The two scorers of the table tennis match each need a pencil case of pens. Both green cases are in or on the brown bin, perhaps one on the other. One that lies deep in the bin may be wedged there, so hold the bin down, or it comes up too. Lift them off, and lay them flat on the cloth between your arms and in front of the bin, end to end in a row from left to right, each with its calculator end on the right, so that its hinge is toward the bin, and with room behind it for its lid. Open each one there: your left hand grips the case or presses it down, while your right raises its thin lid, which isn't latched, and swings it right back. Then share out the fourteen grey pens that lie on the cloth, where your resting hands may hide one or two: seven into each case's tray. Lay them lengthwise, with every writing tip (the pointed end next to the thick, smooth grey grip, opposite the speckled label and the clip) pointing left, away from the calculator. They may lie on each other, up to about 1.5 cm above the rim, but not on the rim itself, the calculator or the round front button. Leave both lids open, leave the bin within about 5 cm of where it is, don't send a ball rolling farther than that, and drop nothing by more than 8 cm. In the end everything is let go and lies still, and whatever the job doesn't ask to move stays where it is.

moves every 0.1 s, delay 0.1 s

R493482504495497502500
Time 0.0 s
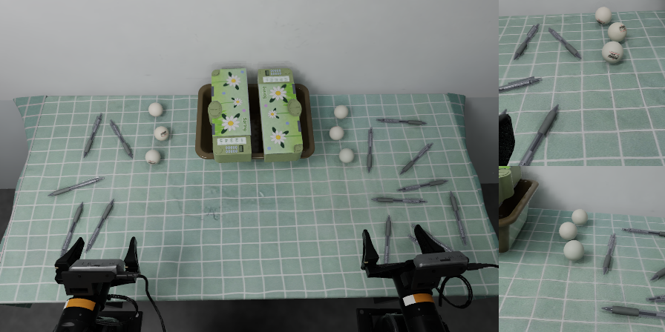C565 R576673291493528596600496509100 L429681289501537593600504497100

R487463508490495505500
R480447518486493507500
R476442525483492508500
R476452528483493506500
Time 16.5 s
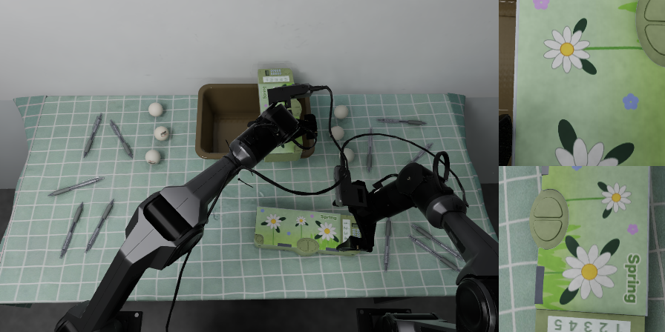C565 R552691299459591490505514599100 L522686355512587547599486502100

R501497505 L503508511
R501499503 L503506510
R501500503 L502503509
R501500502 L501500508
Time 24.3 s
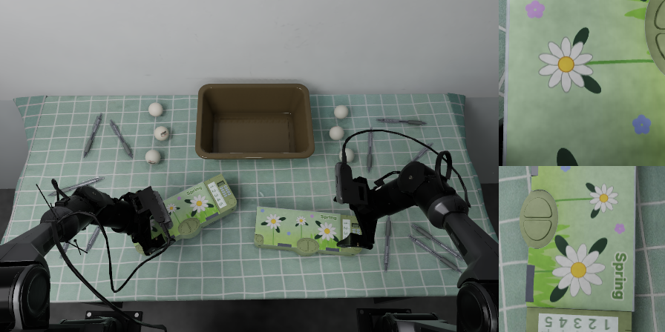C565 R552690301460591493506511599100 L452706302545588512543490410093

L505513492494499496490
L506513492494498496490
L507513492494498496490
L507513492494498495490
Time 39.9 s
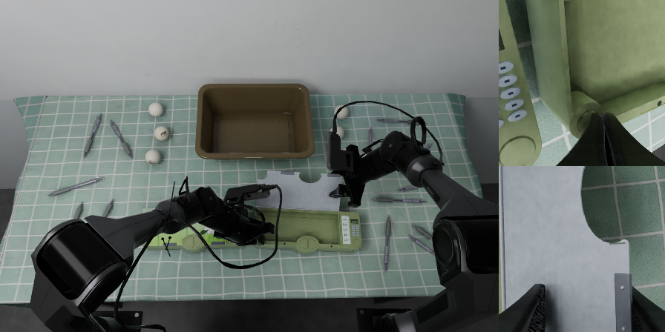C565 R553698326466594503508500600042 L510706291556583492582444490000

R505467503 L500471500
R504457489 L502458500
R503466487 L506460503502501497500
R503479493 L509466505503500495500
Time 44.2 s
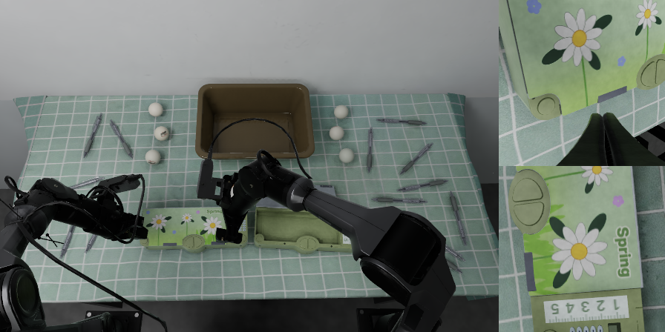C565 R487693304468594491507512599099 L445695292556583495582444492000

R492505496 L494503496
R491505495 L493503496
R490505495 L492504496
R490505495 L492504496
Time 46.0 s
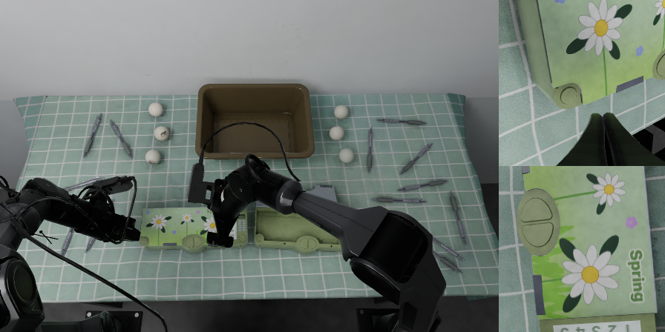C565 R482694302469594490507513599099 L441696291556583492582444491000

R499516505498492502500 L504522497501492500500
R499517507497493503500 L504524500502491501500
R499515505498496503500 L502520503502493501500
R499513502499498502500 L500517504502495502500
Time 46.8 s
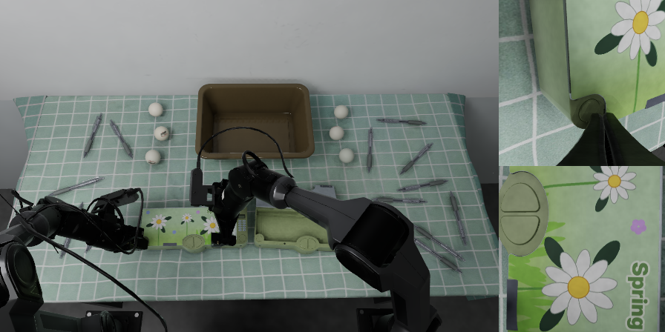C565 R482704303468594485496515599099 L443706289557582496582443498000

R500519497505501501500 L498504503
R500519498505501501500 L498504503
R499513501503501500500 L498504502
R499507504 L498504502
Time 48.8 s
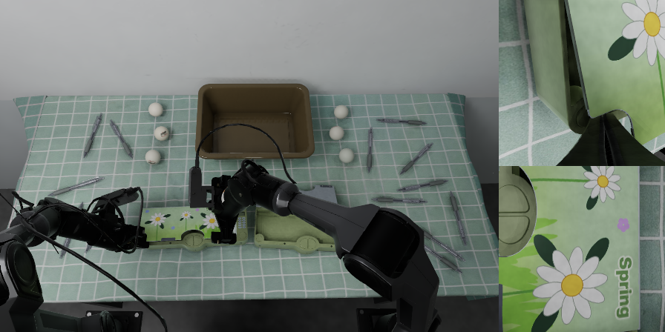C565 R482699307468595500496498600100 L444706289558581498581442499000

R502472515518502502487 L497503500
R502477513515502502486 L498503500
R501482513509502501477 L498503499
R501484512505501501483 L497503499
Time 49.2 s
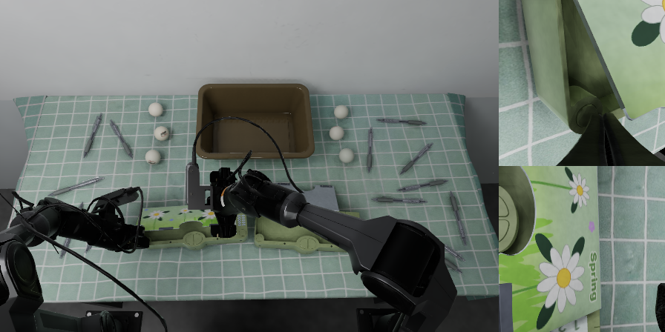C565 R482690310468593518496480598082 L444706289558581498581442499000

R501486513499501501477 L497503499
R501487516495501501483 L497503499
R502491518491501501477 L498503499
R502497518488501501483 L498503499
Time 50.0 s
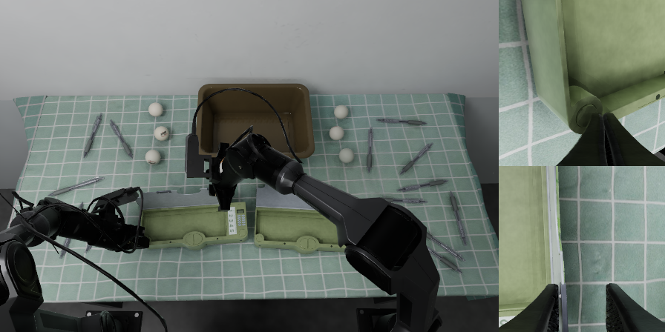C565 R481686322467594508497491600027 L444706289558581498581442499000

R502521520494500500500 L498503499
R503520519496500501500 L497503499
R503516517498500501510 L497503499
R503514515499500501510 L497503499
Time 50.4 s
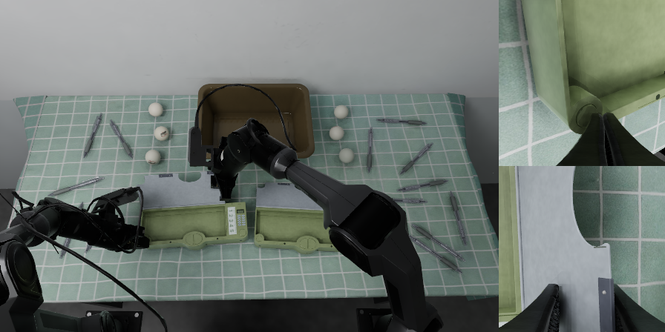C565 R481693328468595502497497600029 L444706289558581498581442499000

R504512512499501501511 L498503499
R505508509500501501506 L498503499
R503495509 L497494499
R502483509 L497485499
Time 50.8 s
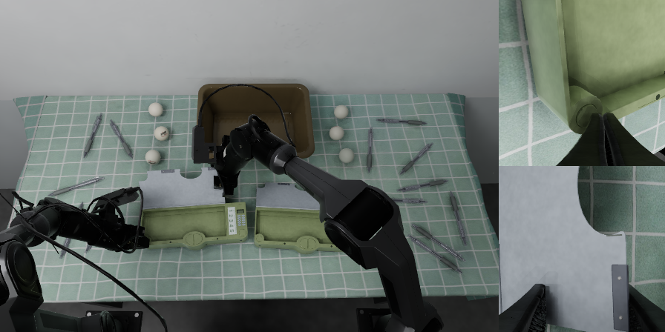C565 R483697331468595501496498600042 L444706289558581498581442499000

R502469500 L498472499
R502459488 L500461501
R503467487 L503466500
R501478492 L504477497498502498500
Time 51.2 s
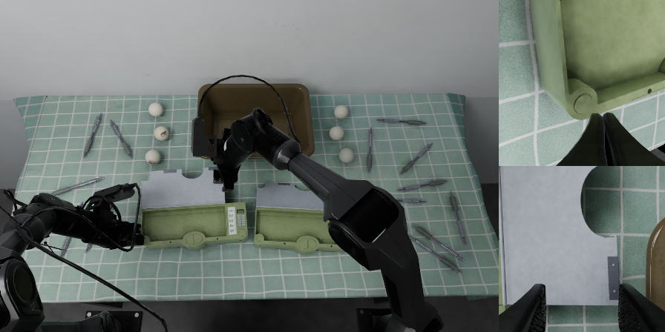C565 R483690331468595502497497600042 L442700290555584500584445499000

R500489497 L504487496498502498500
R501494499 L503489498
R501495499 L503490498
R501494499 L503490498
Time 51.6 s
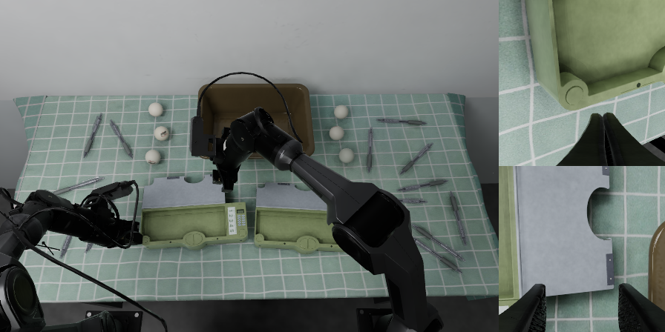C565 R483687330468595502497497600042 L442698290555584499584445500000

R500495500 L503492498
R500496500 L502495499
R500498500 L501497500
hold
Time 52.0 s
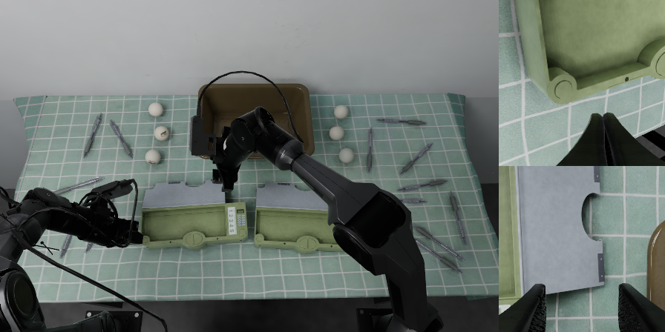C565 R483686330467594502497497600042 L443696290556583498583444499000

hold
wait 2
R513501495498507499500 L494501503500502503514
R526503490497513499500 L488501506500504506507
R536505487496518498500 L484502508500505508505
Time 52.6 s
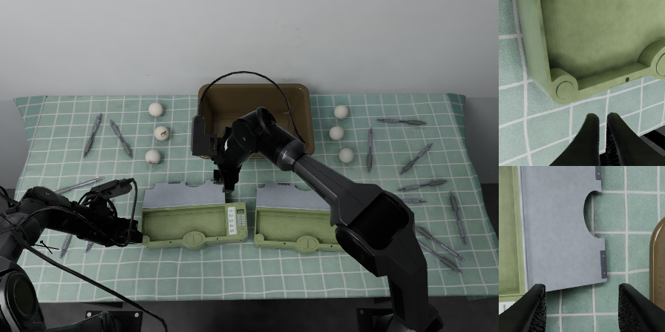C565 R485685328468595502500498600042 L441696290554584498584445498007

R540507489497520498500 L483504507499506509500
R541507491497522498500 L483505507498507509506
R541507491497522498500 L482505507498507509500
R541507490497522498500 L482504508498506509507
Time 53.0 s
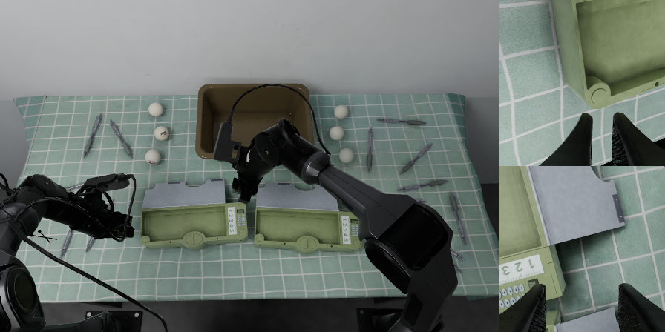C565 R498686323471596504522503598042 L435696293545589495589455492012

R541508489497521498500 L482504507497506509505
R541508489497521498494 L483504507497506509507
R541508489497521498494 L483505507498506509505
R541507489497521498500 L483505508498506509507
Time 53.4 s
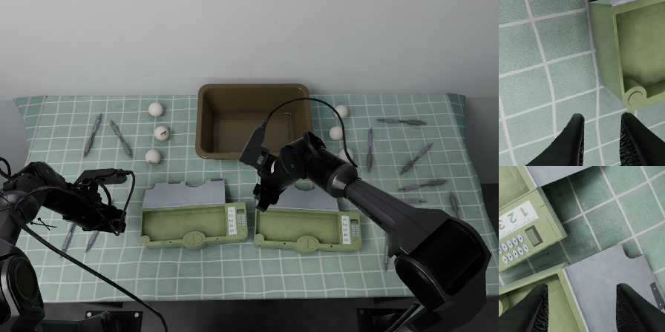C565 R512687318476597506544506590038 L428696296535593491592464486021

R541507489497521498500 L482505508498506509505
R541507488497521498500 L484504508498506509500
R541508488496521498500 L485504506498506508500
R541508487496521498500 L486504506498505507500
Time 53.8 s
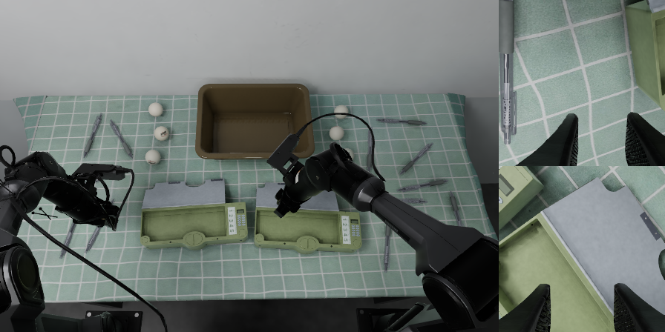C565 R526687314480598507564508577036 L422697299524596488594474480026

R541508487496521497500 L487505506498505507500
R542508487496521497495 L489504505498504506500
R542508486496521497495 L490504504499504505500
R542509485496521497500 L490504504499504505500
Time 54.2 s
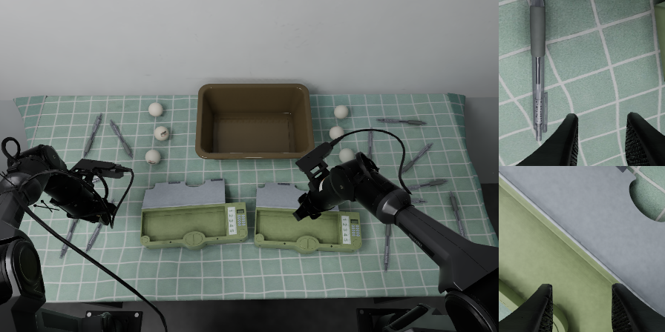C565 R539688310484598508580508559033 L418697301516598486595481475026

R542509484495521497500 L491504505499504505500
R543509483495520497500 L492504505499503504500
R543509482495520497500 L493504504499503504500
R543509481494520497500 L493504504499502504500
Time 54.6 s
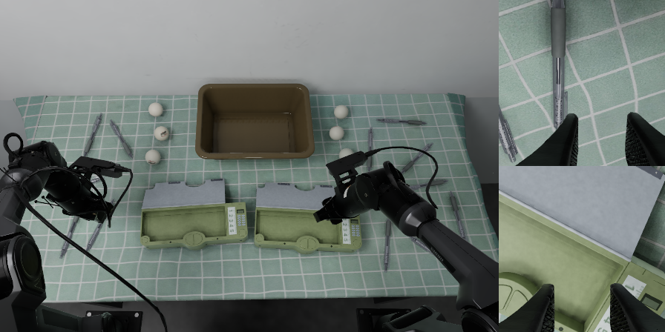C565 R553690306488599508592508538032 L414697302511598485595485472026

R542509480494520497500 L493504504499502504500
R542509480493520497500 L494504504499502503500
R541509480494520497500 L495504504499502503500
R539508481494519497500 L495504503499502503500
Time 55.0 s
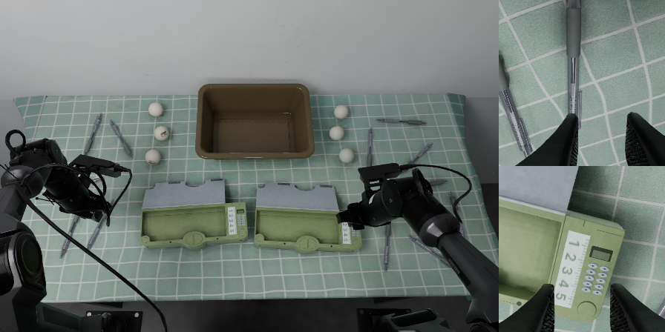C565 R567691301492600506599507516032 L412697303507598484595489470026

R536508481494518497500 L496504503499502503500
R531508483494515498500 L496504503500502502500
R527507484495513498500 L496504503500502502500
R522507486496510499500 L496503504
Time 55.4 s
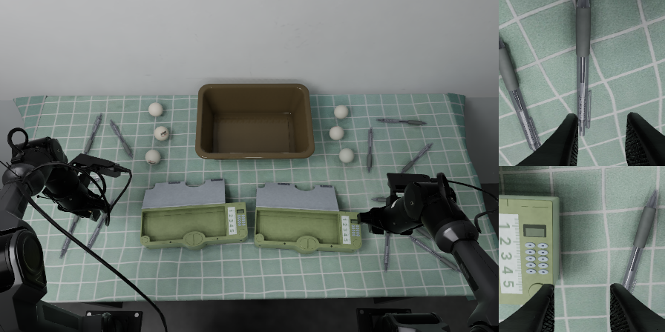C565 R578692297496600503600504496032 L411697304504599483594491468026

R519506487496509499500 L496504504500502502500
R515506488496507499500 L496504504500502502500
R513506489496506499500 L496504504500502502500
R511506490496505499500 L496504505500502502500
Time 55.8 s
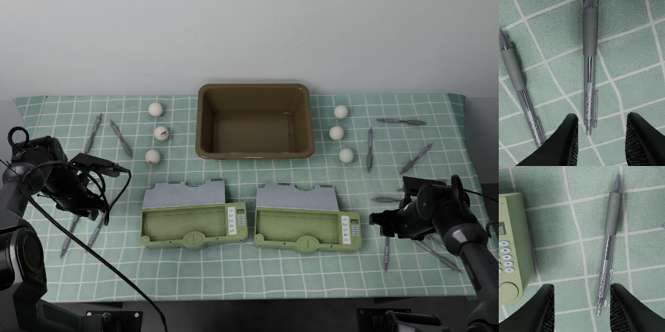C565 R584693294497600502599503486032 L409697304502599483594493467026

R510506490496505500500 L496504504500502503500
R510506490496505500500 L496504504500502503500
R509506490496505500500 L496504504500502502500
R508506490496504500500 L496504505500502502500
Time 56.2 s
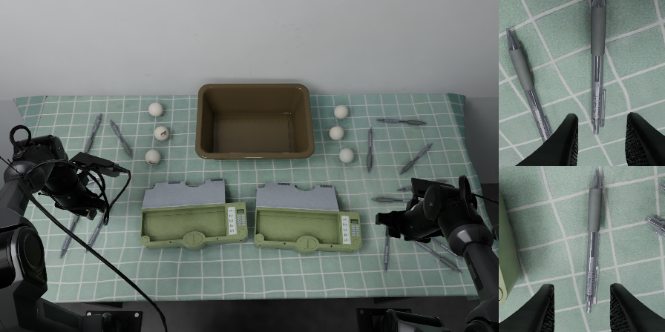C565 R588693293498600501598502480032 L408697305499598483594495466026

R508507490496504500500 L496504505
R506507491496503500500 L497504504
R503506492497502500500 L499504503
R501506493497501500500 L499503503
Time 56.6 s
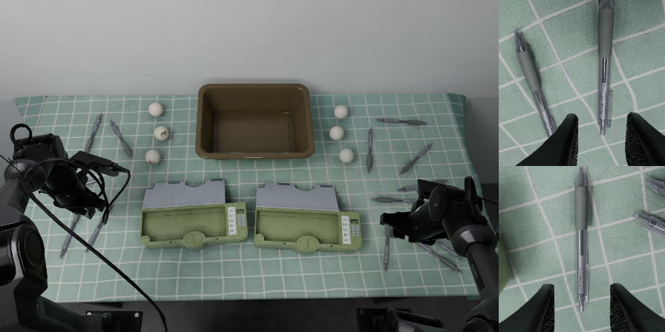C565 R590693293499600501597501477032 L407697306498598483594496465026

R501506493497500500500 L499503502
R501506493497500500500 L499503502
R501506493497500501500 L500502502
R501505495 L500502502
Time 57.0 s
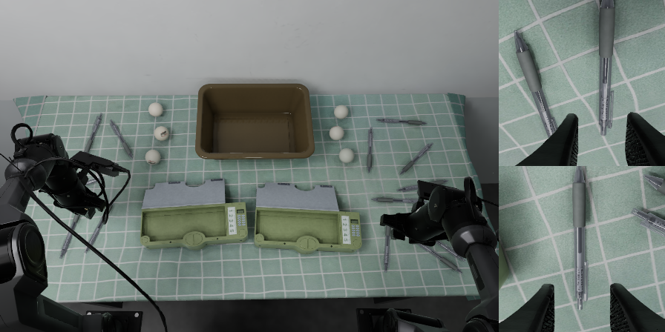C565 R590693292499600500597501476032 L407698306498598482593496465026

R500503497
R499502499
hold
hold
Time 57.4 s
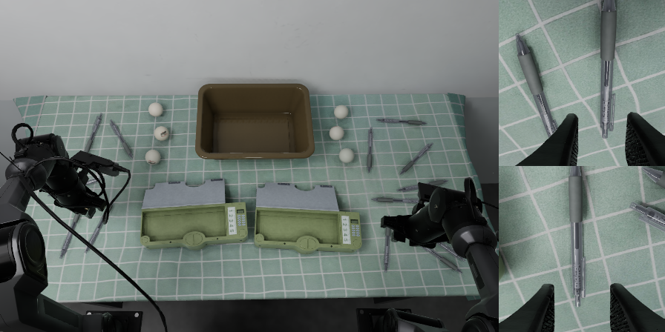C565 R590694291499600498597501476032 L407698306498598483593496465026

hold
hold
hold
R499511500
R499522500
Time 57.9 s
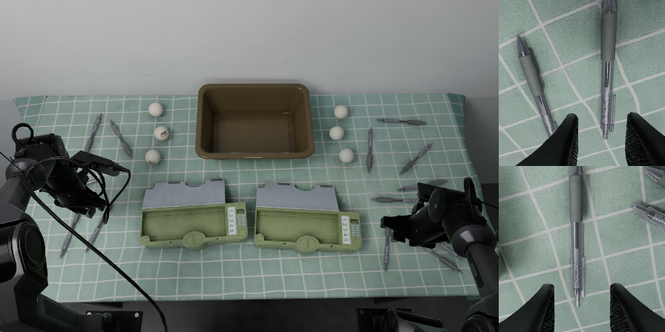C565 R590694290498600498597501476032 L407698306498598483593496464026

R499530502 L502513495
R500532507 L504526490
R500530509 L505536488
R500529509 L505538490
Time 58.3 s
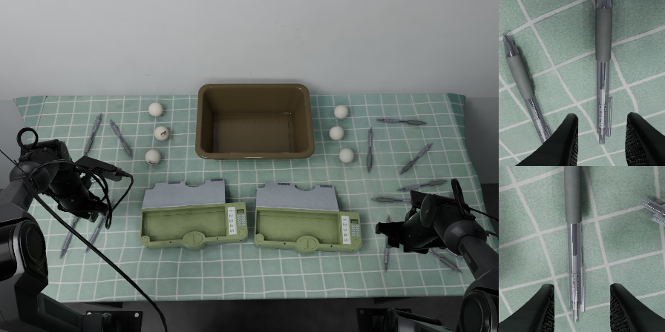C565 R590704289498600495597501476032 L408703304498598482593495464026

R500526508 L503535493
R500524507 L502531496
R500519507 L500524499
R500515507 L500518501
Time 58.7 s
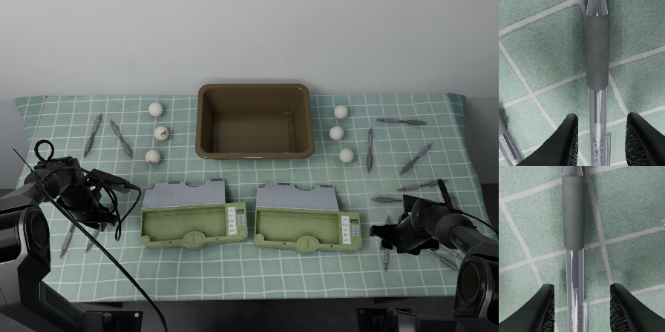C565 R590713290498600495597501476032 L409714303498599483593496463026

R499508506 L500510500
R499504505 L500505499
R499502505 L500503497
R499502505 L500503497
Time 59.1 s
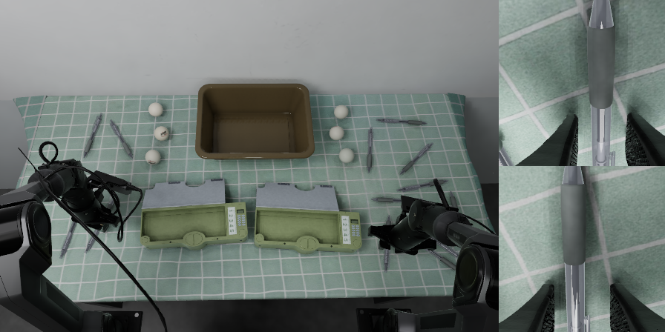C565 R591715291498600496597501476032 L409717303497599483593496463026

R499502504 L501503497
R500502504 L500503497
R500502504502500499474 L500503497499499501480
R499502505502500499474 L501503497499499501480
R499502504501500500489 L502503497499499500492
R499502502 L502503496
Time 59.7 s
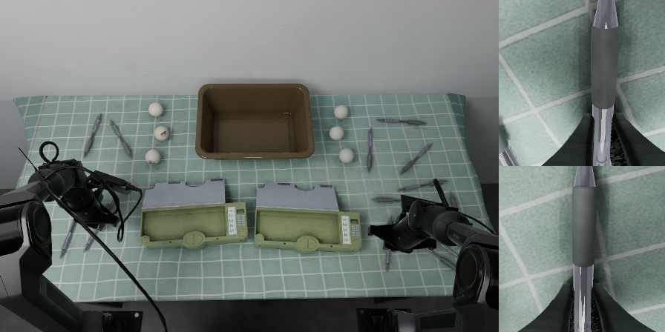C565 R591715292498600497597501476010 L408717303496599483593498464009

R499502502 L502503496
R499502502 L502503496
R499484502 L502485496
R499467502 L502468496
R499452503 L502453498
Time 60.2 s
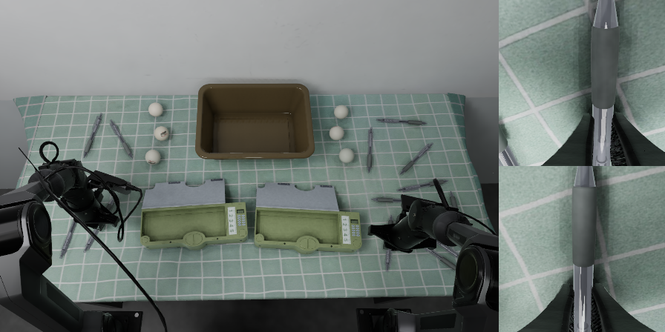C565 R591714292499600497597501476010 L408716303496598483593497464010

R500445502 L502443500
R500461501 L501458501
R500478499 L501475500
R501490499 L501487501
